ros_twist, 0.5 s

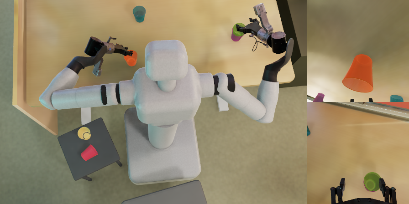R 366 -434 278, 75 30 -59, 37 -93 0, 71. L 350 158 120, 23 -59 -77, 73 63 -26, 32. Camera -450 96 1760, 29 -3 -96, -9 -100 0

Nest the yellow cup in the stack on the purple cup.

right_twist: {linear: {x: 0.000, y: 0.000, z: 0.000}, angular: {x: 0.00, y: 0.00, z: 0.00}}
right_gripper: {position: 0.071}
left_twist: {linear: {x: -0.095, y: -0.074, z: 0.030}, angular: {x: -1.02, y: 0.65, z: 0.28}}
left_gripper: {position: 0.032}
